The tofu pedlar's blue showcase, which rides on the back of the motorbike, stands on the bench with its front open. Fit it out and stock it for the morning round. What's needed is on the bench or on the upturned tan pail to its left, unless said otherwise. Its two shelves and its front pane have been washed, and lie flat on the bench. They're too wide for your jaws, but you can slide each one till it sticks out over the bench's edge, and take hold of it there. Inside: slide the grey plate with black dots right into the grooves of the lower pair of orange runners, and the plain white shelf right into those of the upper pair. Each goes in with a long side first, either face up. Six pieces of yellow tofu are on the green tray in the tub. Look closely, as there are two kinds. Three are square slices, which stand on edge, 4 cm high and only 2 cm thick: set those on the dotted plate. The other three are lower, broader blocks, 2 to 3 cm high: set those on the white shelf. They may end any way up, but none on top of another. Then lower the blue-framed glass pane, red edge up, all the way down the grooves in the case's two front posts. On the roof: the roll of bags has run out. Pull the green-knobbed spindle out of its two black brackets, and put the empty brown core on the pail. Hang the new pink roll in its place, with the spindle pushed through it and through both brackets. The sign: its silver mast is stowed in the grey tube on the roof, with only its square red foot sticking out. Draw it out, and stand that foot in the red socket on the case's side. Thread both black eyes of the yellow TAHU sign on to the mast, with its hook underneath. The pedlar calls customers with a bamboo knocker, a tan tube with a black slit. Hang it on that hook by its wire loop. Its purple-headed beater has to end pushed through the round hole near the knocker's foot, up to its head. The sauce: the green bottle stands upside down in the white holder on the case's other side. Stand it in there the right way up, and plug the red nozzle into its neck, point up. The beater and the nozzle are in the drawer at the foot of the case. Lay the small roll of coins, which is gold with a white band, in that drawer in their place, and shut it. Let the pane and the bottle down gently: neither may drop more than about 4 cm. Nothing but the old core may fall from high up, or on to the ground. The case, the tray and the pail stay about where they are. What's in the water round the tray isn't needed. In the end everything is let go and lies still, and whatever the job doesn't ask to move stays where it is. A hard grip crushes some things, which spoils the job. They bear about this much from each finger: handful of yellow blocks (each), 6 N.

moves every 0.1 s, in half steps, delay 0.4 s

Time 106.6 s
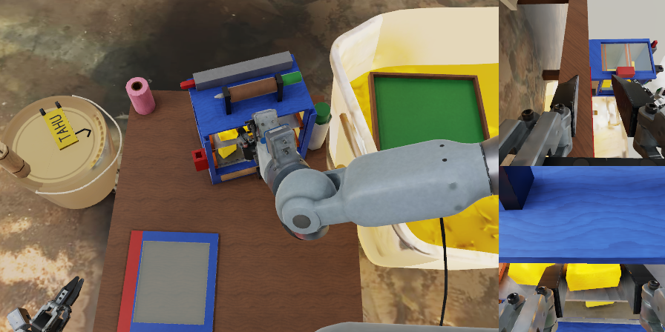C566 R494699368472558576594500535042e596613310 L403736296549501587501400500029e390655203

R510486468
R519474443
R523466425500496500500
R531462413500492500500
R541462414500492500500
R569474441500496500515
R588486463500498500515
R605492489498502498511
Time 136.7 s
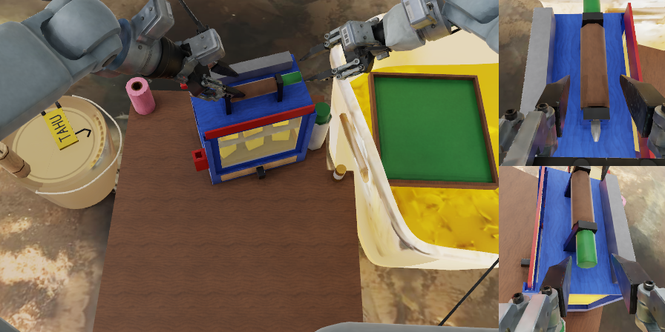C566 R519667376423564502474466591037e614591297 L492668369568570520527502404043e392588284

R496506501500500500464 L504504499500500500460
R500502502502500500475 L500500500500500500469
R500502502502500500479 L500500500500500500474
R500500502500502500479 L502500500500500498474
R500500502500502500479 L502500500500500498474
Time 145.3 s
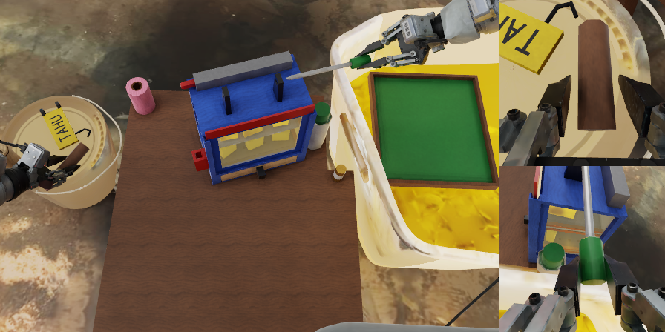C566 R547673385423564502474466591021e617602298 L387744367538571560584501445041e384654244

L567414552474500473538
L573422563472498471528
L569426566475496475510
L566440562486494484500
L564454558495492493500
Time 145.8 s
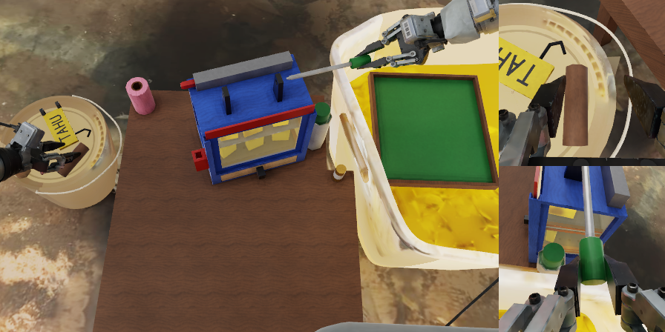C566 R547673385423564502474466591021e617602298 L394727369544574551584487447060e382648247

L565476548507488505500
L568482546518486512500
L564504526523488523500
L568516524528486529500
L565512520525490523500e502522469
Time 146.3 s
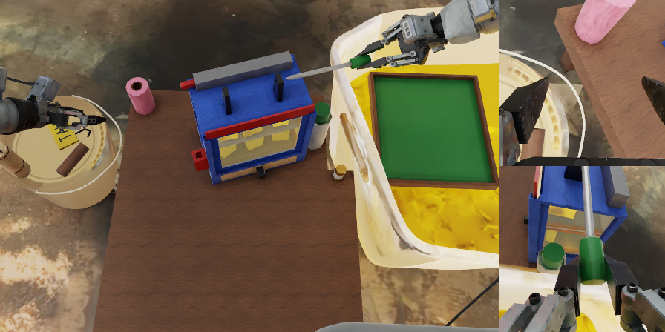C566 R547673385423564502474466591021e617602298 L410713384552573545584468456078e387650262

L562506514522492517500e500510484
L530506510514494514500
L529506502507498507500
L512502502
L508500499e496492501
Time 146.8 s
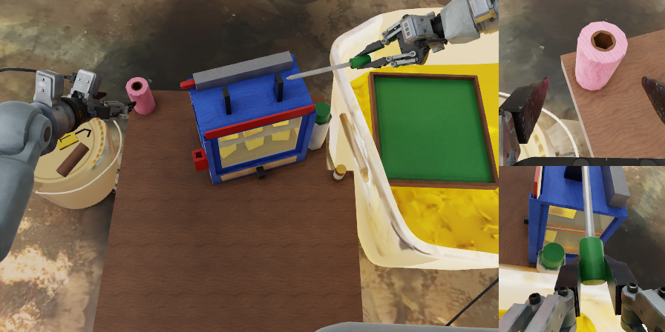C566 R547673385423564502474466591021e617602298 L423713394529569566593494464078e386653255

Le494488501
hold
hold
hold
hold
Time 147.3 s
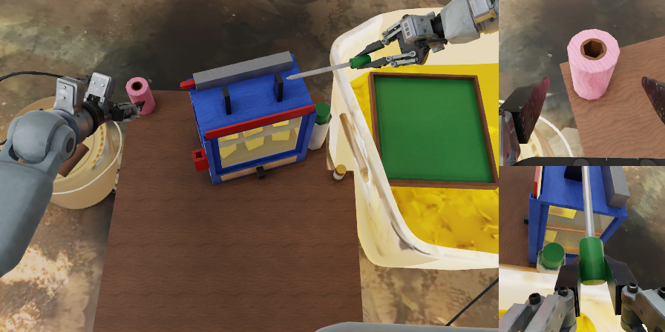C566 R547673385423564502474466591021e617602298 L427714395524567570594501467078e386654254

L505510511502500500491
L509522521500500500491
L514540530498500500493
L513544539e521512542
L511544537e519506540
L506542531
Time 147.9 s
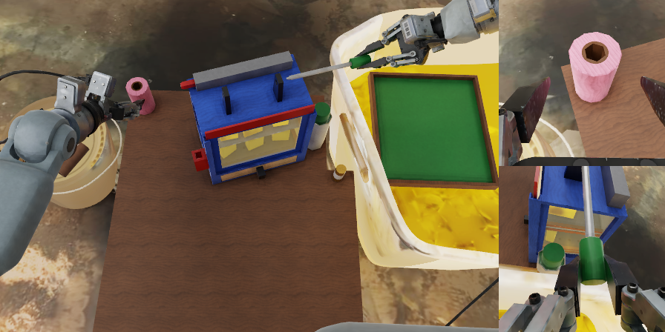C566 R547673385423564502474466591021e617602298 L427715396524566571594502466074e387654256

L507534521
L506524515
L501512508500500500460
L500504502500500500460
L500504500500500500460
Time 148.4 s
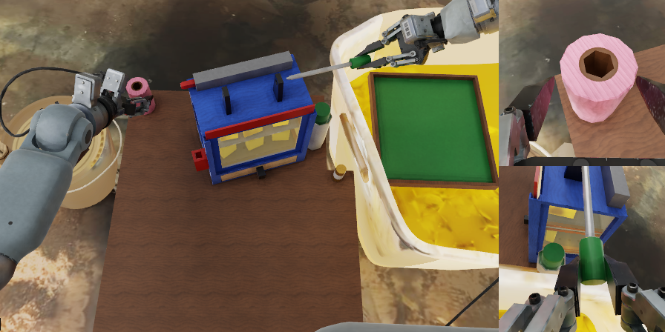C566 R547673385423564502474466591021e617602298 L430724404524567570594502466070e392657264

L500504500500500500460
L502504498500500500460e496492502
L502504498500500500460e496492502
L500504498
hold
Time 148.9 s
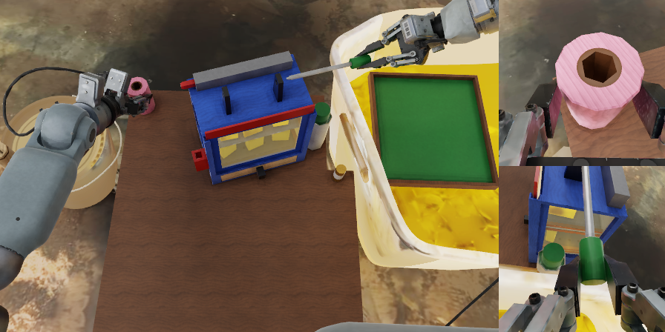C566 R547673385423564502474466591021e617602298 L431726406524567571594502466053e393658266

hold
hold
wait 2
L500484498
L500464498
L501430494502498498490
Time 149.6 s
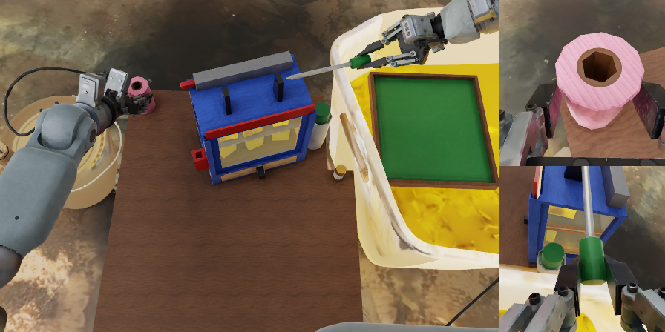C566 R547673385423564502474466591021e617602298 L431726406524566571594502466053e393657266

L501400494503494496490
L505388473507486493490
L510392450509480491490e454458441
L515398431509478489490e449446432
L513396428511478489490
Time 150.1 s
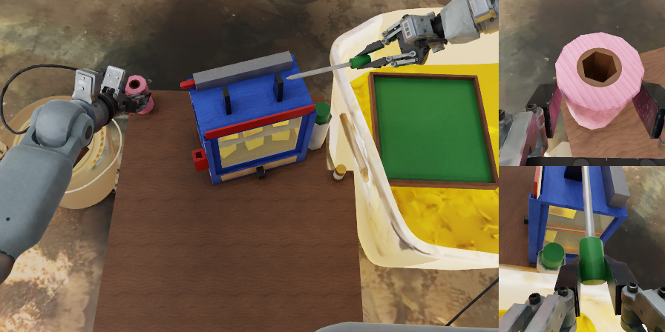C566 R547673385423564502474466591021e617602298 L430719404523568570595500468053e390654263

L519396429510478487490
L519396429508476487490
L526398436508476483490
L531400442508478481490e476428469
L536406447505478475490e481438478
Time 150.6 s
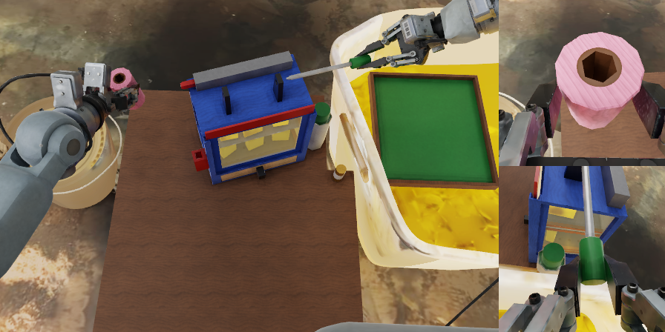C566 R547673385423564502474466591021e617602298 L430695391514562577599492489053e380644250

L538408451505478473490
L547414460502478469490
L550416465502478466490
L559414474501480460490
L562416480501480458490
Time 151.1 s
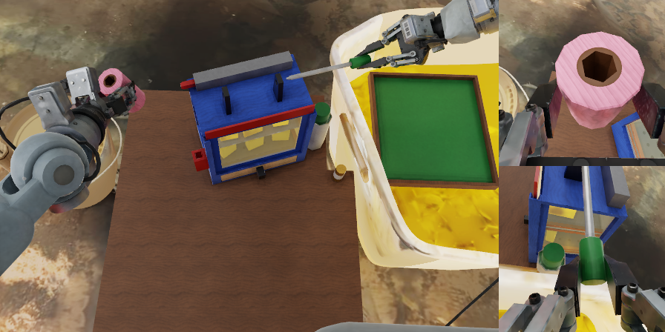C566 R547673385423564502474466591021e617602298 L435673376506557582596473512053e375631242

L567416485502480455490
L571418487502480453490
L571428487500480452490
L573436487498482452490
L573454491494484452490e530522563
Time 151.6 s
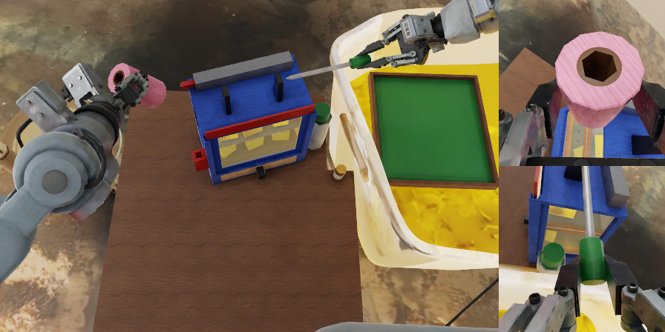C566 R547673385423564502474466591021e617602298 L447656367508558581577444532053e377637245

L576468494492486453490e525510555
L574490497488488455490
L578508498484490454490
L581530502480492454490e542544531
L581544506478494454490e549554520
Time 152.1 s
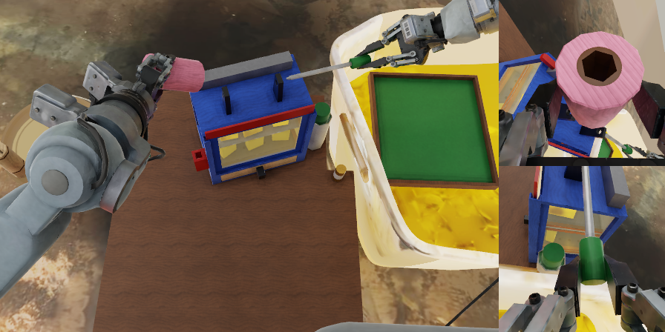C566 R547673385423564502474466591021e617602298 L464644364518557580540421547053e386650260

L578554508476496457490
L577562506474496455490
L564552508479496462490
L551546508482496468490e579576484
L531526506489496479490e567562485
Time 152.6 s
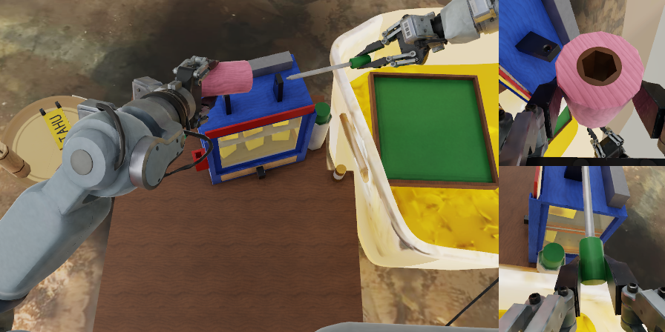C566 R547673385423564502474466591021e617602298 L484651364536560572504422563053e397661268

L521516503492498485490
L504502503497498494490
hold
L498494502
L498494502
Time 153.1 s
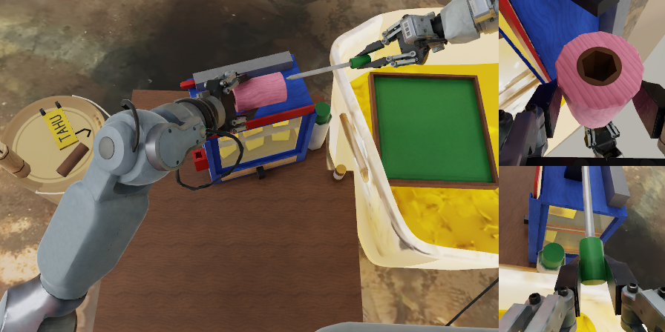C566 R547673385423564502474466591021e617602298 L498663365551559563483435574053e412677266

L498492502e506506497
L498494502
L502494500
hold
hold
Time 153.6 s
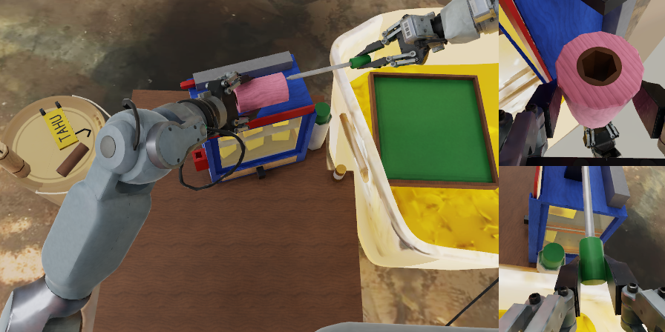C566 R547673385423564502474466591021e617602298 L498663365551559563481436575053e414679266

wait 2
R498500498 L495504505
R494498499500500498490 L491508511502502500490
R490498497 L490518515
R490498497501500496490 L492526517
R491502495 L494530517e523518491
R491500495 L494530517e525520491
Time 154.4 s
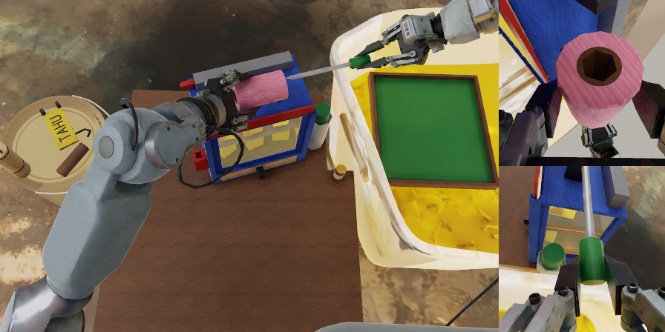C566 R547673384423564502474466591021e617602298 L498662366552558563482435574053e415679265

R494502497 L494530517
R494500497 L492530519
R494500499 L494526517
R494500499e504510499 L496524513
R498502498e504512499 L497514506
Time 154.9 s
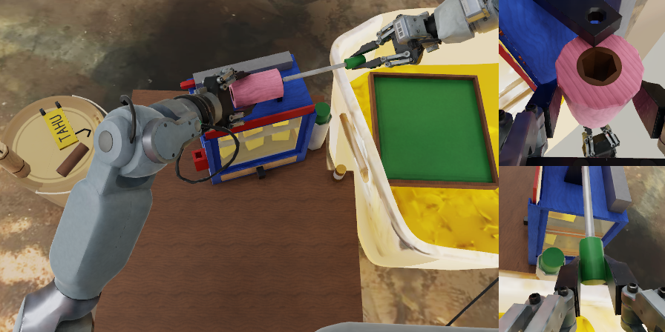C566 R544673384424565502474466590021e617600297 L497667370552557563482435574053e418682263

R496500497 L500510500
L500506498
L500506498
L500504498
hold
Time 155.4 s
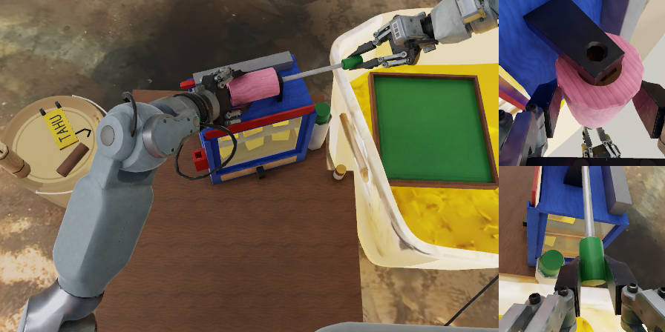C566 R543673384424565502474466590021e618601297 L495671374552558563482435574053e419683263

hold
R492500497
R481500496
R466498490
R456498487
R446498485
R441498483
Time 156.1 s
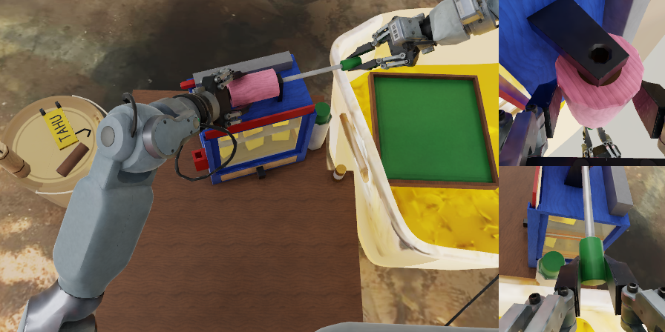C566 R542673383424565502474466591021e618601297 L495672373552558563482435574053e419683262

R441498481
R441498483
R448498485
R452498484
R460498487
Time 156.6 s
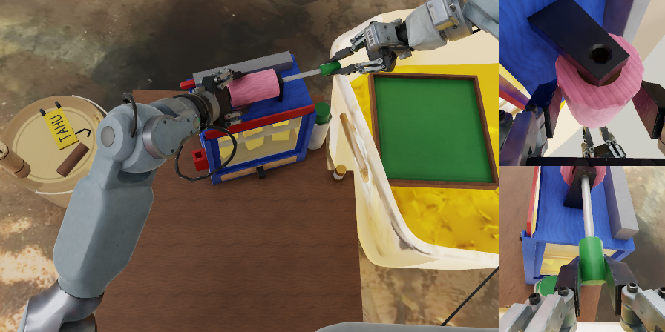C566 R531673380424565503474466591021e617599297 L495672373552558563482435574053e419683262

R464498488e495504505
R469498492e495506505
R469498492
R473498491
R475498493
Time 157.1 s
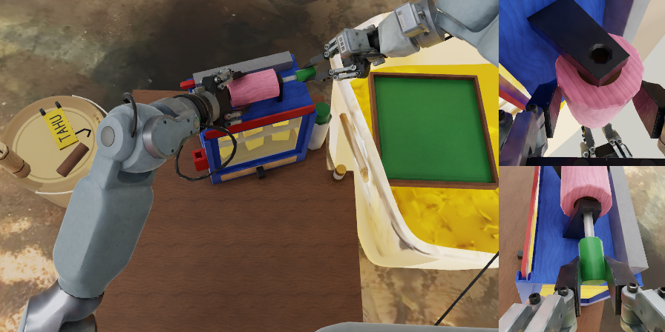C566 R519673377425566503474466591021e615597298 L495672373552558563482435574053e419683262

R485498496
R494498499
hold
hold
R498498500500498500514 L500500500500500500514
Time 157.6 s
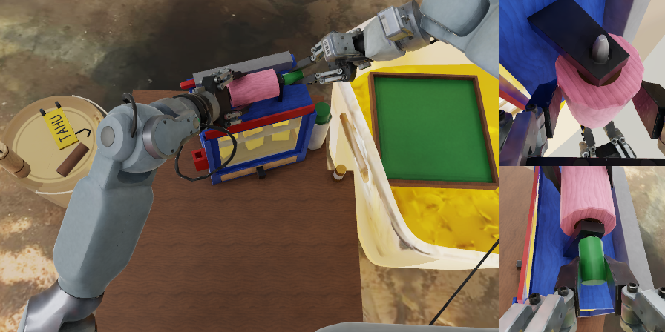C566 R514673375424565502474467591021e614598299 L495672373552558563482435574053e419683262

R498498500500498500513 L500500500500500500511
R500498500500500500512 L500500500500500500509
hold
hold
hold
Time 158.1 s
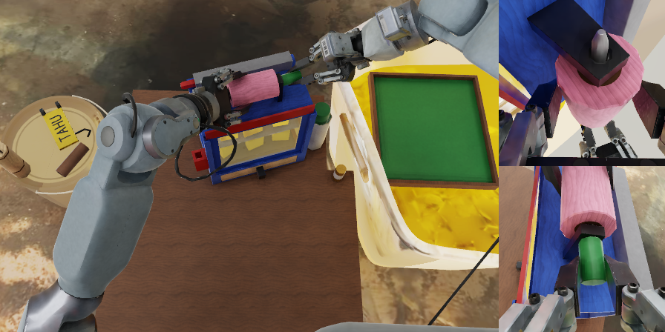C566 R513673375424565502473466590026e614598299 L495672373552558563482435574057e419683262

hold
R512488500 L493488491
R526474499 L483476480
R549452492500502502500 L465456460
R563440486 L453442446504502503500
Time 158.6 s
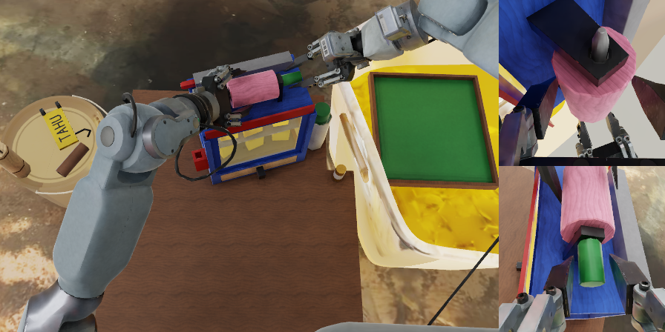C566 R513673375424565502473467590033e614598299 L495672373552558563482435574063e418683262

R557462456497512504500 L453452448518508512500
R539492428495520507500 L460470453527514519500
R527524394491520509500 L468494452531518522471
R521536382491522511500 L466498456536520526471
R519538379491524511500 L468506452536520528479
